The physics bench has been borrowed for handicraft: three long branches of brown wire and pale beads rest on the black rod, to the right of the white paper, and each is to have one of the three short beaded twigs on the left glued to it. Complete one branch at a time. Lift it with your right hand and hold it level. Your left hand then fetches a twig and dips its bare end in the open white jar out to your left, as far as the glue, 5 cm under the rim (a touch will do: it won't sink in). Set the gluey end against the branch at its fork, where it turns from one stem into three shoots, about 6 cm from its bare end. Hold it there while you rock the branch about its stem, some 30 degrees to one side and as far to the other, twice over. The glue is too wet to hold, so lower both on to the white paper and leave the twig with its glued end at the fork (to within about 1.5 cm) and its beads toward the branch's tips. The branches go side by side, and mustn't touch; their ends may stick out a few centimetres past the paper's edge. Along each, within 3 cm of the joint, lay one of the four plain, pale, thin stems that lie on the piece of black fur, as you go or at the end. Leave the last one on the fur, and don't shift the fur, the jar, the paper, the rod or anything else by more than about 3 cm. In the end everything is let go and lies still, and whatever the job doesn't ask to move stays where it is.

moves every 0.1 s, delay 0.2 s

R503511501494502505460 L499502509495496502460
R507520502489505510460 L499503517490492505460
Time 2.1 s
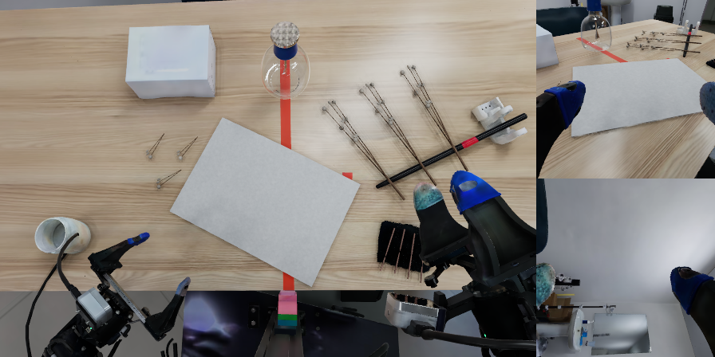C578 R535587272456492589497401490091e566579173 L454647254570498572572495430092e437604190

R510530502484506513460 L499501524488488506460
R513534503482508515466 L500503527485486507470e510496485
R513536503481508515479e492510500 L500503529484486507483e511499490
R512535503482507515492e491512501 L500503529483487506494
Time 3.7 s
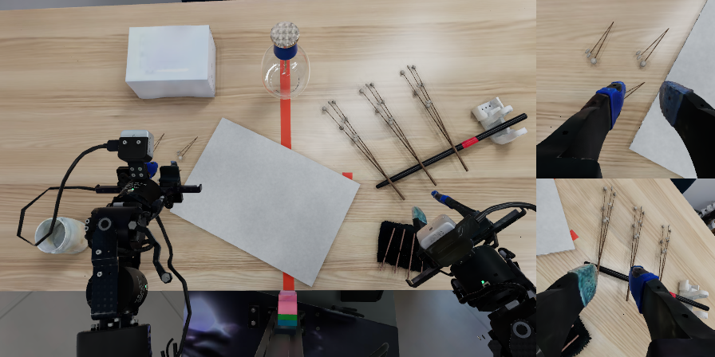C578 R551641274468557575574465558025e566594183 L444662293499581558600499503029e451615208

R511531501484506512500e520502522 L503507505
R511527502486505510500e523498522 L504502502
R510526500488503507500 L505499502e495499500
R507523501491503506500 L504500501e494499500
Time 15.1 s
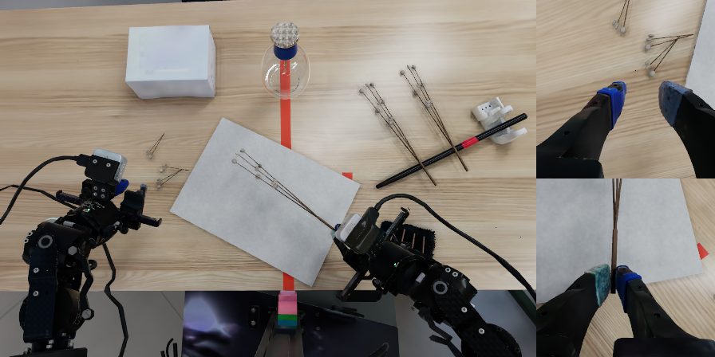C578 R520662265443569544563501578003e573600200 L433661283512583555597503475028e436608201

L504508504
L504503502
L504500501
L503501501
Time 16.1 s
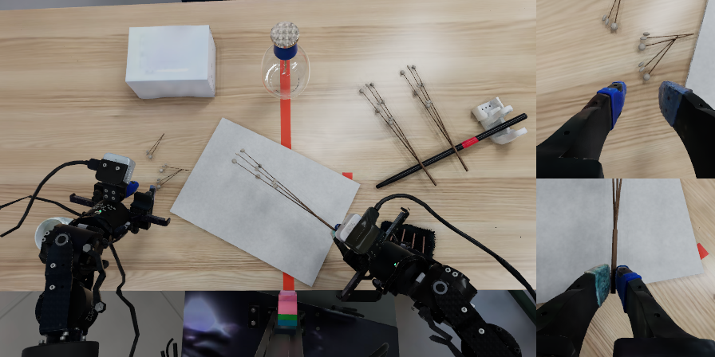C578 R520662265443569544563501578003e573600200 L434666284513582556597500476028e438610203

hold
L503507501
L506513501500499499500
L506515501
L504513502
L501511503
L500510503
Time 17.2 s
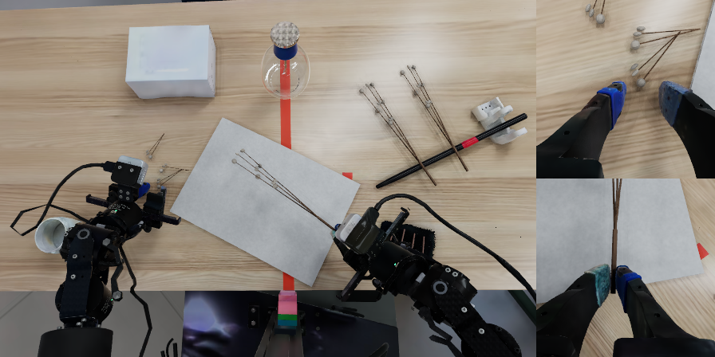C578 R520662265443569544563501578003e573600200 L437674285514582556597499476028e440611206

hold
L500502500
L501504501
L500504502
L500502502
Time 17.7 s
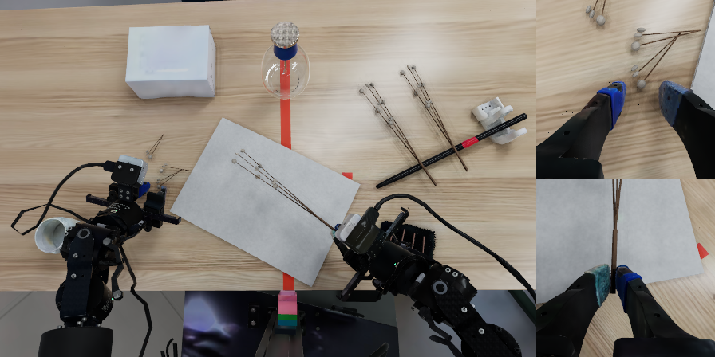C578 R520662265443569544563501578003e573600200 L437674285514582556597499476028e440611206

hold
hold
hold
hold
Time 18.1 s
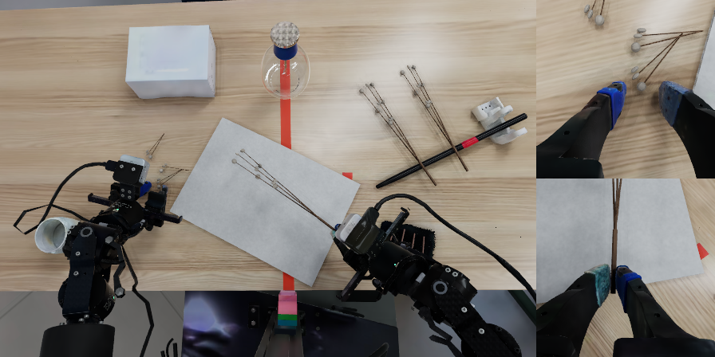C578 R520662265443569544563501578003e573600200 L437675285514582556597499476028e440611207

L500500500500500499494
L500500500500500499494
L499500500500499500488
L499500500501500500488
L501500500500500499490
L500501499500500500492
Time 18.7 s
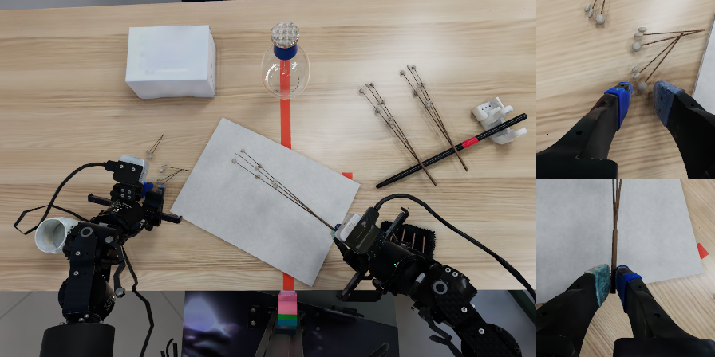C578 R520662265443569544563501578003e573600200 L437675286514581557597499477013e440611207

L500500499500500500494
L500500499500500500495
L500500500500500500495
L500500500500500500495
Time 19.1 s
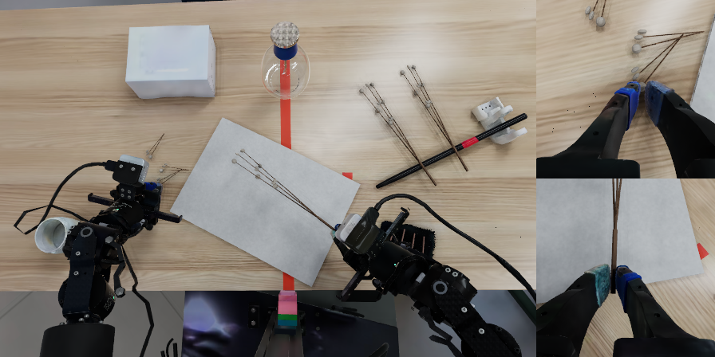C578 R520662265443569544563501578003e573600200 L437675286514581556597499477006e440611207

L500500500500500500504
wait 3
L495499497
L491497494
L489490493
L488482494499500502500
L482470493497504508500
L477463490494508513500
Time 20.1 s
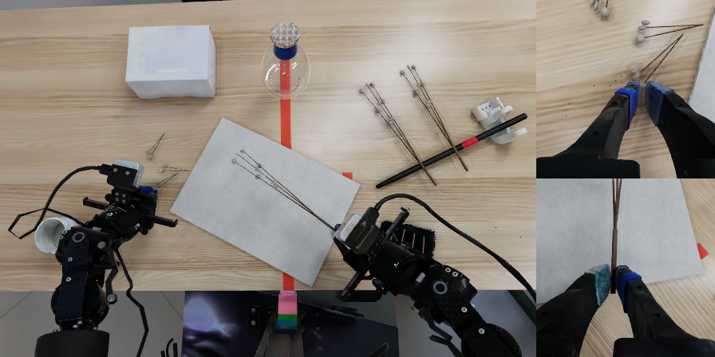C578 R520662265443569544563501578003e573600200 L435673283515582556597498477006e438610205

L470455489493511518500
L468451488492512520500
L464453486492513520500e463467497
L461458485492513520500e462461497
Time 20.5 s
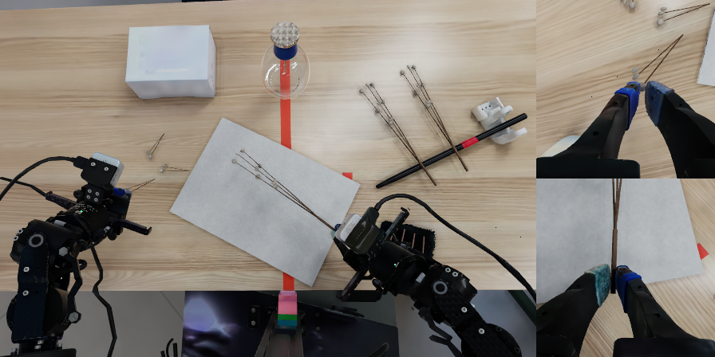C578 R520662265443569544563501578003e573600200 L425655278503590544592515464006e430603201

L455468481490513522500
L454475479490513521500
L455484478491511519500
L456491479492509517500e483462494
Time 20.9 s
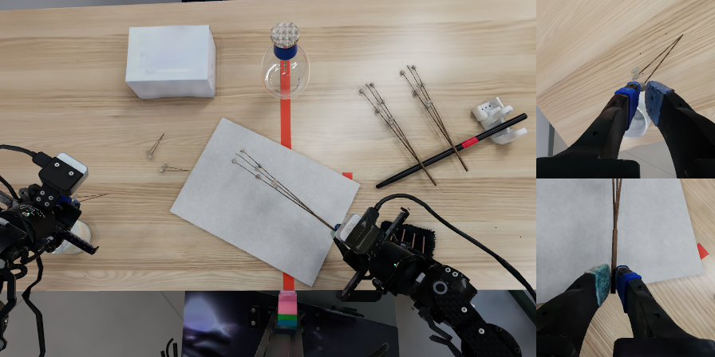C578 R520662265443569544563501578003e573600200 L410642271486593533578531445006e419590199

L464496481492508514500e485464496
L467498482491507513500
L482506489495504507500
L492511496499501503500
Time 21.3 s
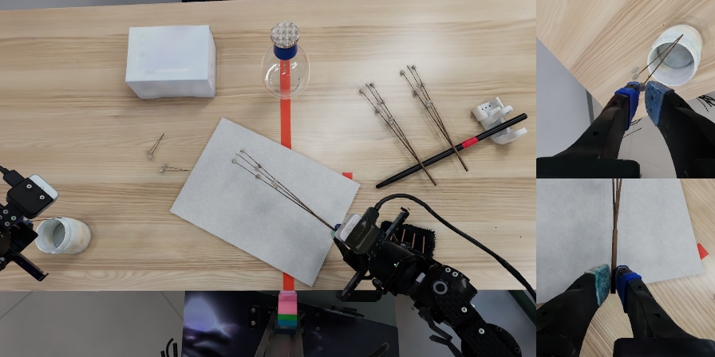C578 R520662265443569544563501578003e573600200 L396639264471592526564539433006e414580197

L499508499e494487506
L499502501e494486506
L498500499498502501500
hold
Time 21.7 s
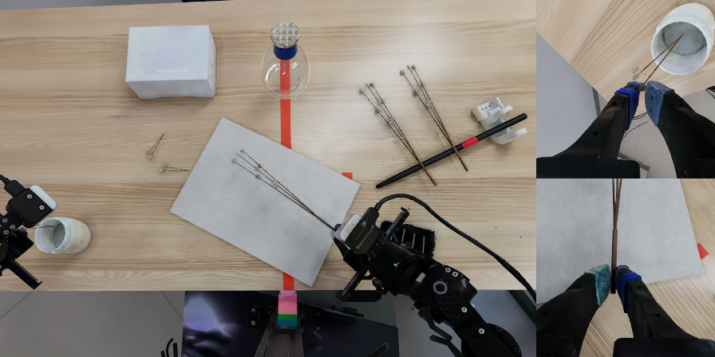C578 R520662265443569544563501578003e573600200 L394642263469592526562540433006e413577197

hold
L499499502
hold
hold
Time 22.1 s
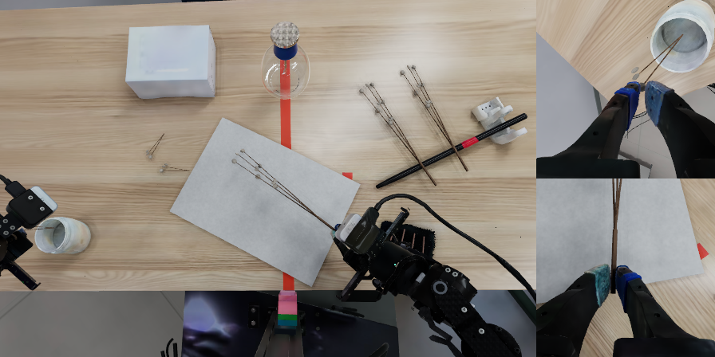C578 R520662265443569544563501578003e573600200 L393642262469592525562540432006e412576197

hold
hold
L501505498497498503500
L502511497495497506500
L504516498493497508500
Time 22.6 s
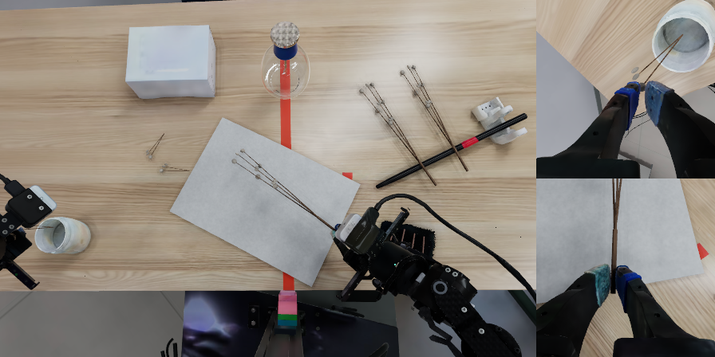C578 R520662265443569544563501578003e573600200 L393642262468592525562540432006e412576199

L504518499493496509500
L504516504496497506500
L506513509501499503500
L507513507
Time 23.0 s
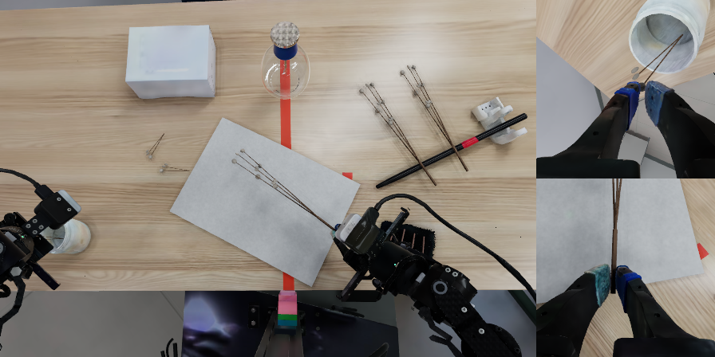C578 R520662265443569544563501578003e573600200 L394650259458590512562538431006e411577204

L506513502
L504511501
L503509501
L504507501
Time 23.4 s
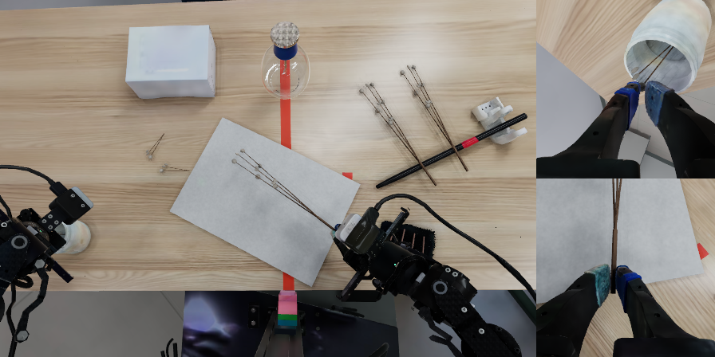C578 R520662265443569544563501578003e573600200 L395654261455589512561540432006e413584206

L503507501
L502508501
L502509500
L503506500
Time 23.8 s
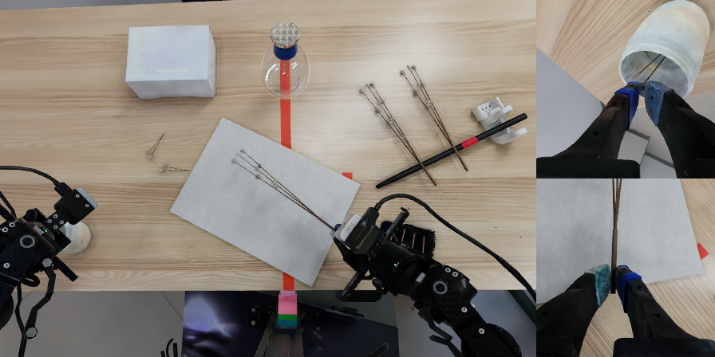C578 R520662265443569544563501578003e573600200 L395657261455589512561541432006e414586206

L504505499
L505504499
L505504499
L505504499
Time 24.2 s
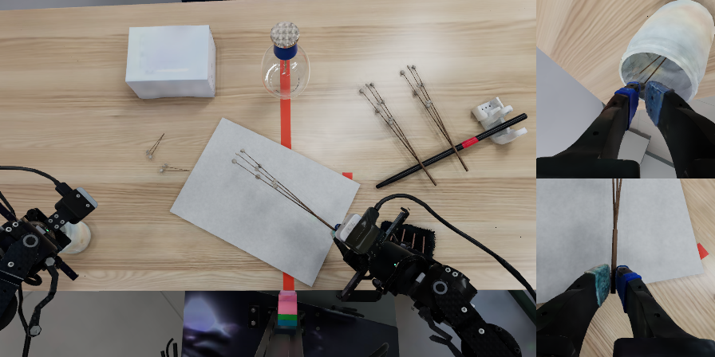C578 R520662265443569544563501578003e573600200 L395657262454588513561542432006e414587206

L504504499
L504504499
L504503499
L504503499
L504503500
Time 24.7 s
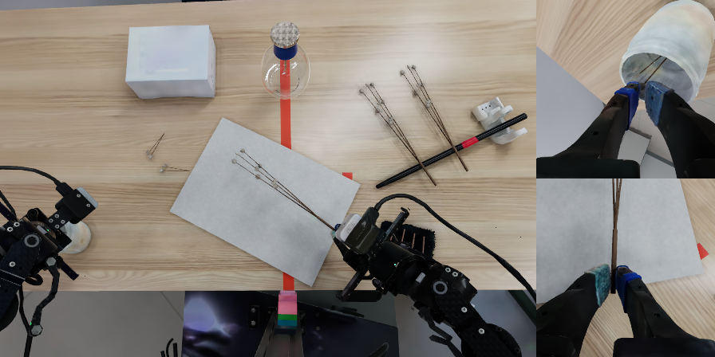C578 R520662265443569544563501578003e573600200 L395657262454588513561542432006e414587206

L504503500
L504503499
L504503499
L504502499
L504502500
L504502499
L504502499
L503502499
L503502499
L503502499
L500499499
L496497499
L492486498
L487474497
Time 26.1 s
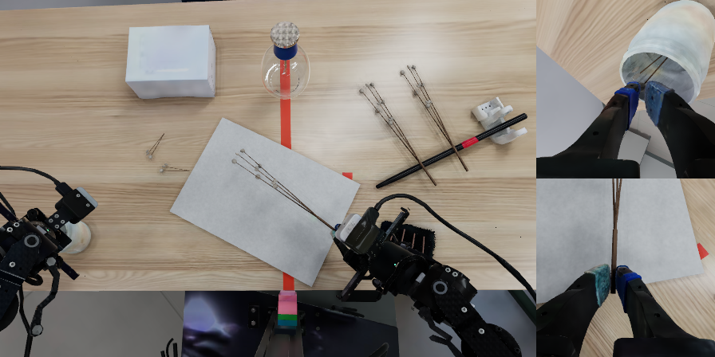C578 R520662265443569544563501578003e573600200 L395657262455588514562541433006e413585206

L479465499499501504500
L475461501499501506500
L486460501500504500500
L496459502501507494500
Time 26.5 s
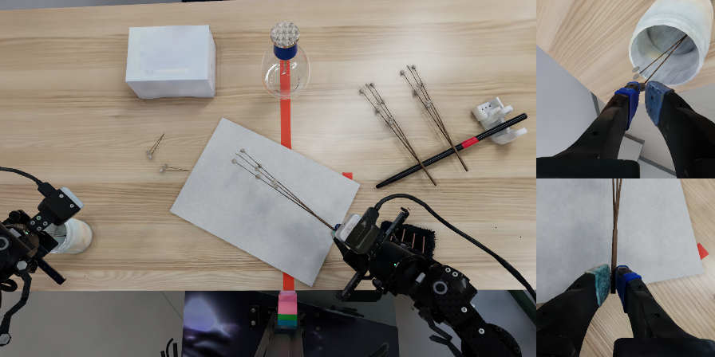C578 R520662265443569544563501578003e573600200 L392649260460591512565538434006e411578204

L522474500500509488500
L544489500502508484500
L556498501502509483500
L555498506504508485500e497491504
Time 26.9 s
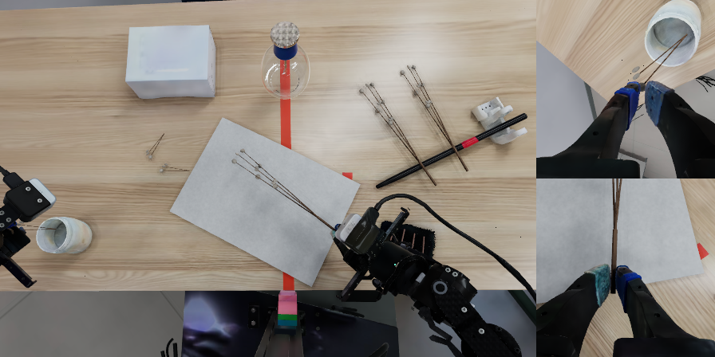C578 R520662265443569544563501578003e573600200 L403639261481596519564526428006e410572200

L556502506503507488500e494485514
L555508501501509491500
L557510502501510491500
L555509505502509492500
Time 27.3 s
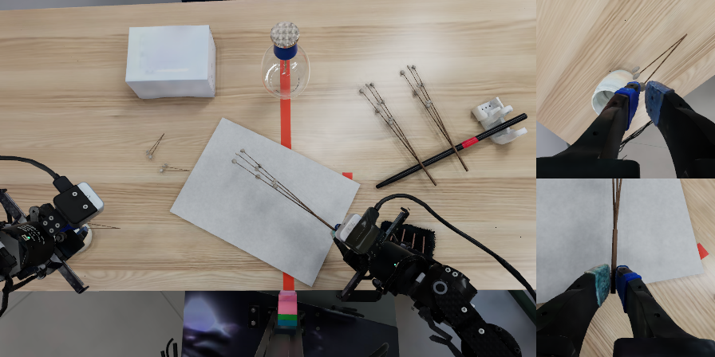C578 R520662265443569544563501578003e573600200 L428642263506597525564515424006e410567206

L551508505502511495500
L560514500501513494500
L573521491498515491500
L573522487497514489500e581495612
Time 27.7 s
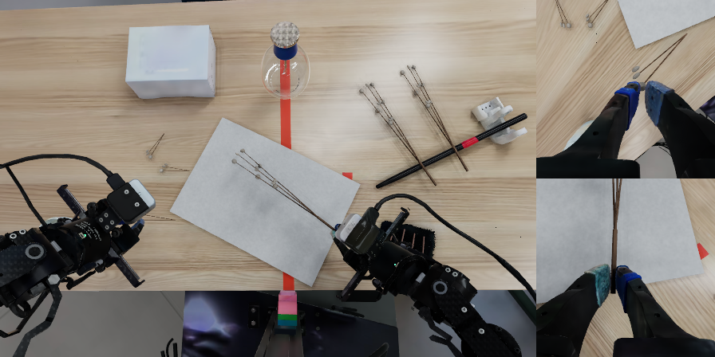C578 R520662265443569544563501578003e573600200 L448645268521592532563513423006e412557230

L565512492496517491500
L542505500499515496500
L525502503502512500500
L509502500501507502500
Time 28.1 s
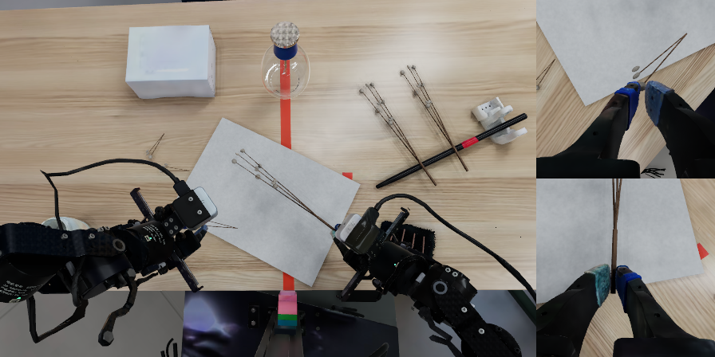C578 R520662265443569544563501578003e573600200 L470649266539589526555500417006e425555255

L503501499500504502500
L502501500500503501500
L502501500
L502500500
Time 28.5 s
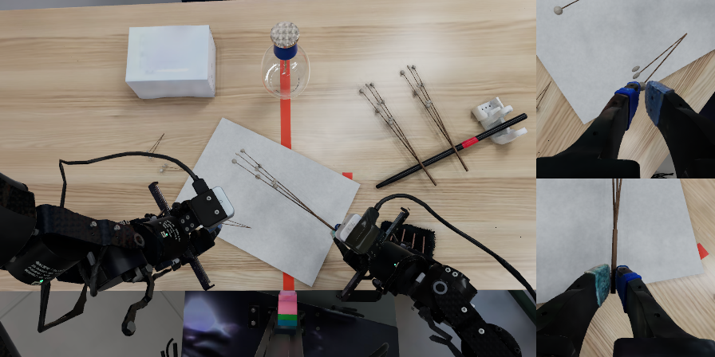C578 R520662265443569544563501578003e573600200 L472649267539589525552501415006e432555261

L503500499
L502500500
hold
hold
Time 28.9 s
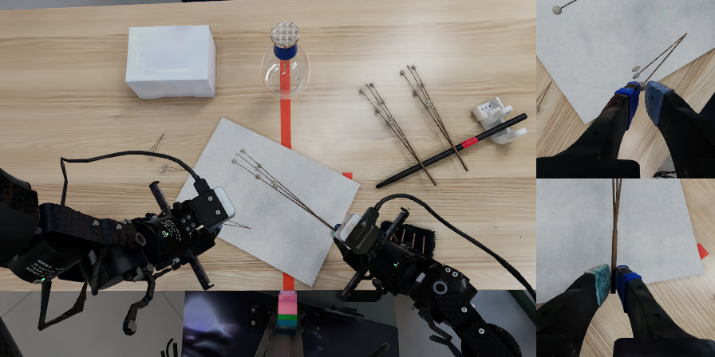C578 R520662265443569544563501578003e573600200 L472650266538589524551502414006e433554261

hold
L499499501500500501500e498499499
L492498504501498502500e494497496
L484496507502497502500e489494492
L474495510502495504500e483490486
L465493511502492505500e478488481
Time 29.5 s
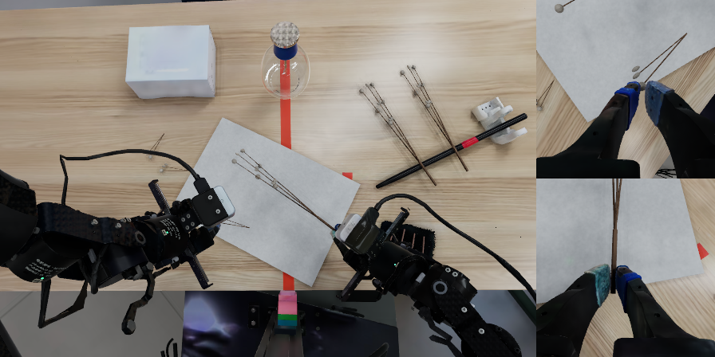C578 R520662265443569544563501578003e573600200 L470649267537590525551503414006e432554260

L459491511503491505500e474487475
L455491509502490505500e471488469
L455491506502488505500e470491463
L457492502502487504500e470495458
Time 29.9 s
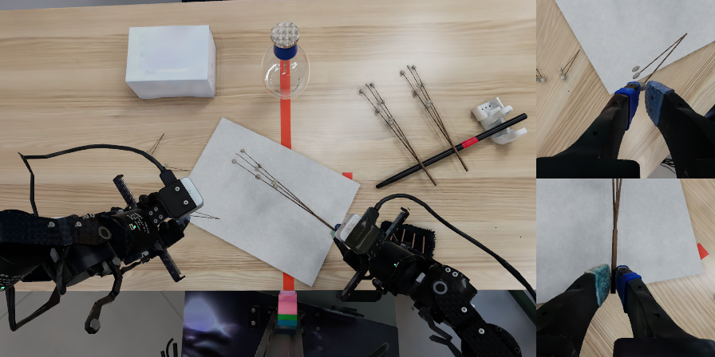C578 R520662265443569544563501578003e573600200 L455647269527592528558508419006e423549251

L462494495501488502500e471501454
L468498492501488500500e474507450
L478502489500488498500e477515449
L488506486499490496500e482523449
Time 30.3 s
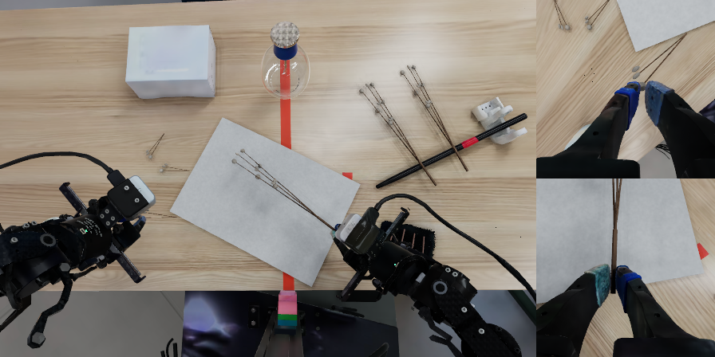C578 R520662265443569544563501578003e573600200 L440645267518593531567511426006e414548237

L501510485499492493500e487531452
L513514488500494492500e492539456
L526515492500497490500e498545462
L539514499501501489500e504550469
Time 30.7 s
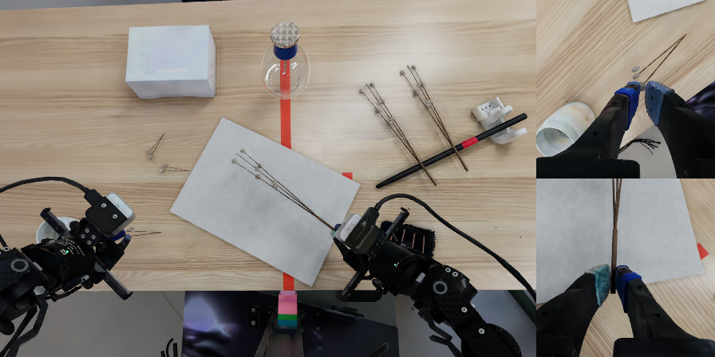C578 R520662265443569544563501578003e573600200 L436648260518594528574506433006e408557219

L545513503502503489500e510552477
L553512505502505489500e514552485
L557507511504507489500e518550492
L559502514505509489500e521547499
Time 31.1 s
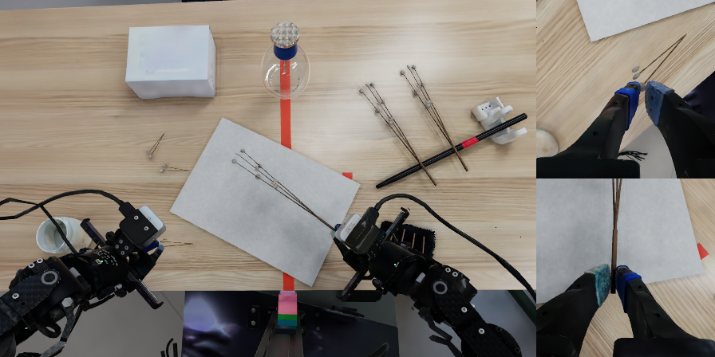C578 R520662265443569544563501578003e573600200 L449655257530592526571497430006e410575208

L557498516506510491500e523543504
L555494516507510493500e524537508
L551491516507510494500e523532510
L545490514506509494500e521526511
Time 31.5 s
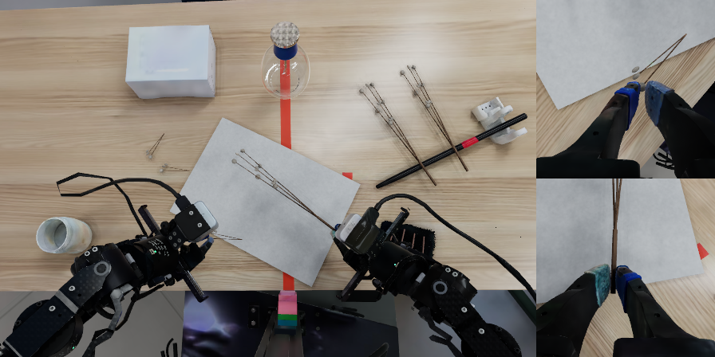C578 R520662265443569544563501578003e573600200 L470657261542587526560494420006e417592207

L536490513506507495500e518520510
L527492509505506497500e514514508
L517494505503503498500e509509505
L509497502e504504503
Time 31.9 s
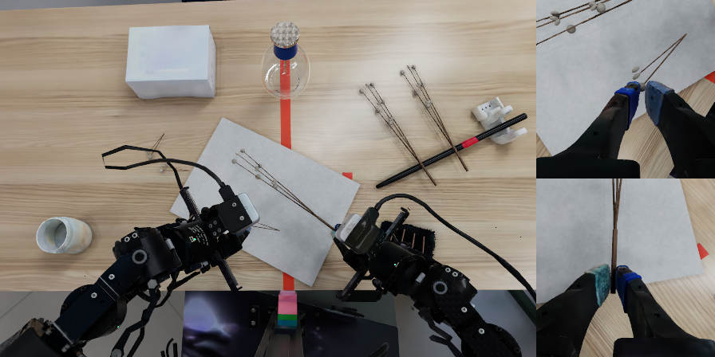C578 R520662265443569544563501578003e573600200 L485653267550582527549498413006e424601211

L505499501
L504499501
L503499501
L503499500
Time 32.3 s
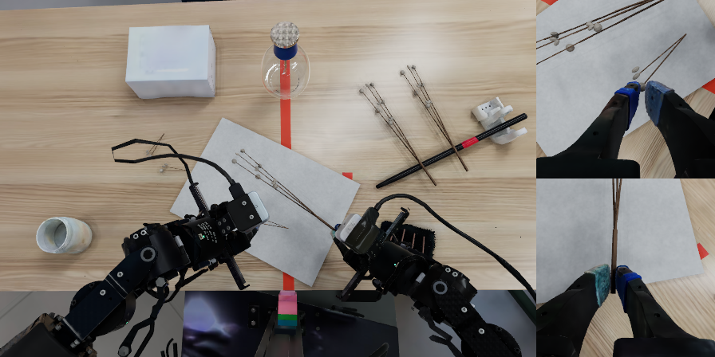C578 R520662265443569544563501578003e573600200 L487653267551582527548499412006e425602212

L503499500
L503499500
hold
hold
hold
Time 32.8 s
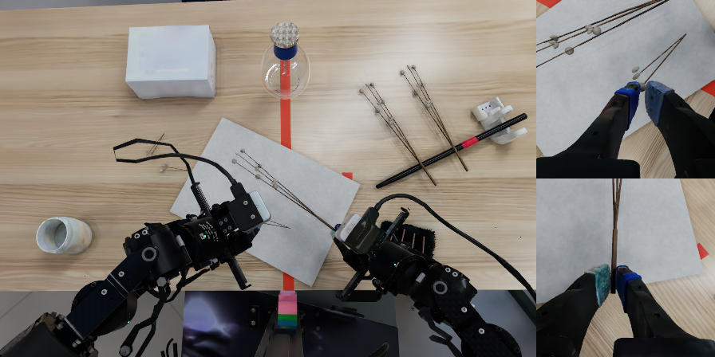C578 R520662265443569544563501578003e573600200 L488653267551581527548499412006e426603212

hold
L506507504
L512514507
L516515509
L518512509
L515508508
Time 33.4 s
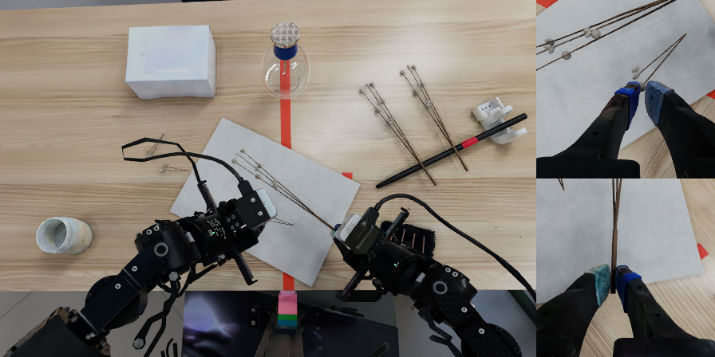C578 R520662265443569544563501578003e573600200 L491657269550582527548499412006e429606214

L512505506
L506502504
L503500502
hold
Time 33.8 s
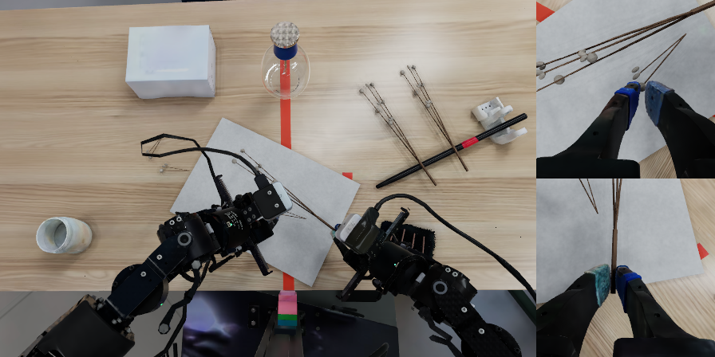C578 R520662265443569544563501578003e573600200 L495660272551582527548499412006e433609216

hold
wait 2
L504502500
L507503500
L509502499
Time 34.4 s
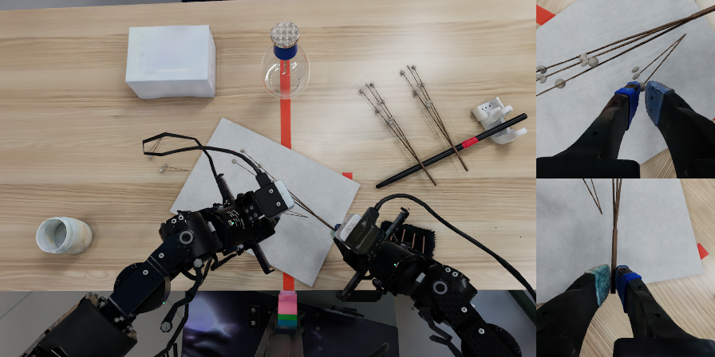C578 R520662265443569544563501578003e573600200 L495660272551582527548499412006e434609217

L507501501
L506501503
L503501503
hold
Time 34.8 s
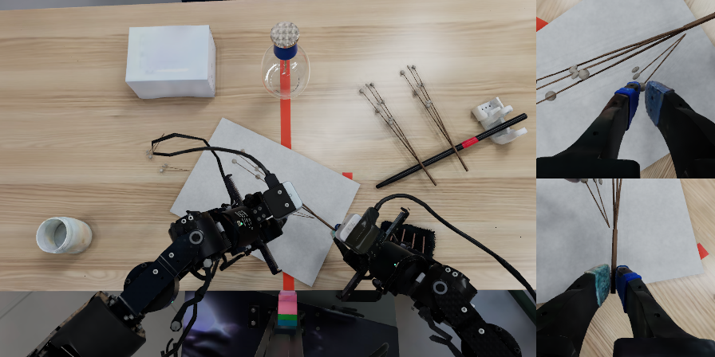C578 R520662265443569544563501578003e573600199 L498661272552581527548498412006e436610218

R501500500506500494497
R501499501513500489497
R496498498514500489497
R496499497514500489498
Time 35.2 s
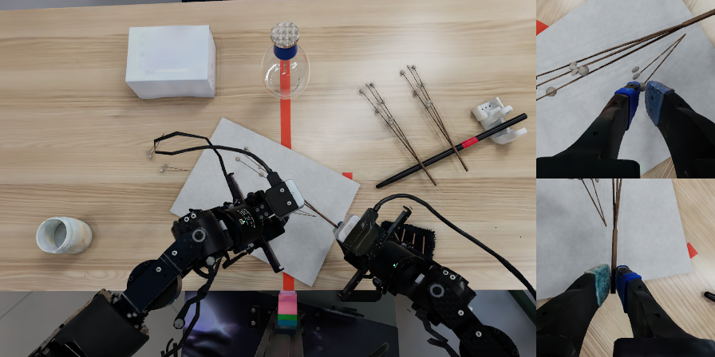C578 R521662266450569552562487577003e572600198 L499661273552581527548499412006e437610218

R497499498515500489498
R498499498515500489497
R499501498513500489497
R499502497512500489498
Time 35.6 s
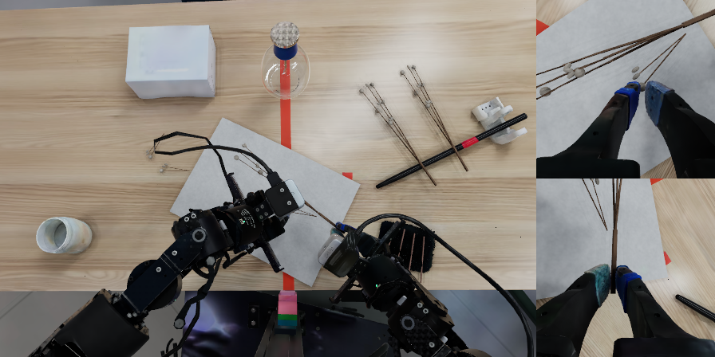C578 R521661266460564566558462572003e570600195 L499661273551581527548499412006e437610218

R499502497501500499498
R499503496489500508497
R501501499486500511498
R501500500485499512497 L501498502
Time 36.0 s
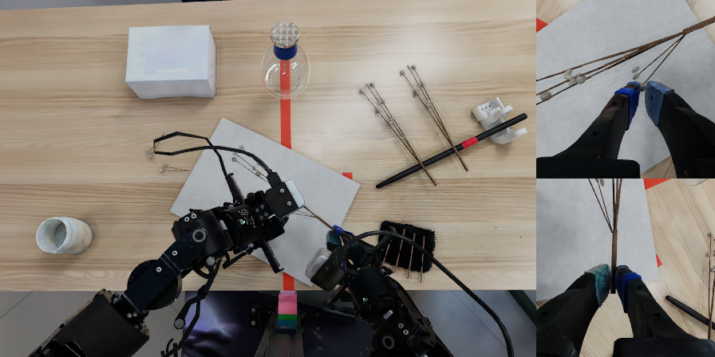C578 R519662265462562569557457570003e568600194 L499662272551582526548498412006e437610218

R501500500485498512498 L501498501
R501499500486499511497
R502500501486499511498
R502500501485499511497
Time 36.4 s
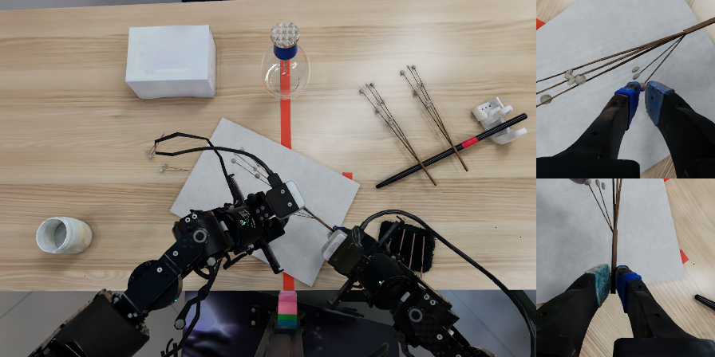C578 R519662264452567556562482576003e571600196 L499662272551582526547498412006e437610218

R504501501485499511498
R505502501485500511498
R505502502485500510498
R505502502486500510498
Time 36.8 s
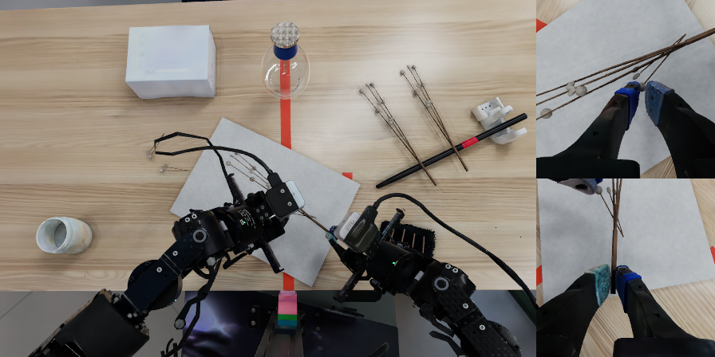C578 R518661263438568539562513578003e572601201 L499661272551582526548499412006e437610218

R505502501486500510498
R505502501485500511497e510498523
R505502501485499510497e512496525
R506504500486499509498
